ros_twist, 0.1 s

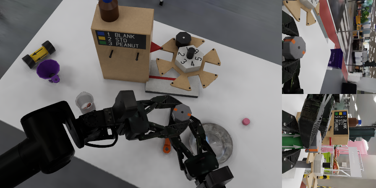R 440 15 134, 71 70 -1, 70 -71 0, 32. L 440 5 171, 62 -73 -29, -76 -65 -1, 46. Camera 158 -4 826, 39 19 -90, 43 -90 0

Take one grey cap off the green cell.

right_twist: {linear: {x: 0.000, y: 0.000, z: 0.000}, angular: {x: 0.01, y: 0.00, z: 0.03}}
right_gripper: {position: 0.020}
left_twist: {linear: {x: 0.001, y: -0.002, z: 0.034}, angular: {x: 0.03, y: 0.03, z: 0.02}}
left_gripper: {position: 0.034}
